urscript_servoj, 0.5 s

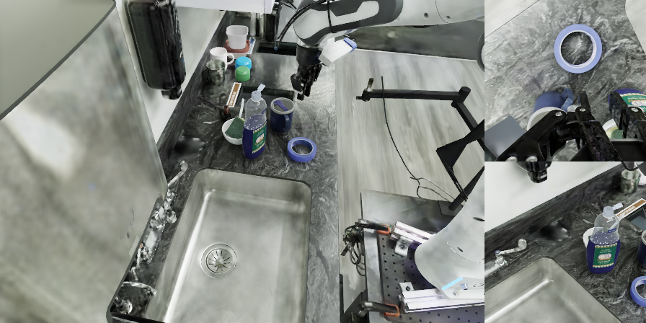R joints -15 11 -28 -108 8 115 -16, 443 -381 387, -3 7 -100, 52 85 4, 28. Camera 474 472 992, 13 -65 -74, -98 -19 0
servoj([-0.2661, 0.1986, -0.4875, -1.8935, 0.1386, 2.0024, -0.2805])
rq_move(175)

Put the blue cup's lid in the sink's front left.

servoj([-0.4188, 0.5878, -0.4990, -1.5402, 0.3055, 2.0518, -0.1566])
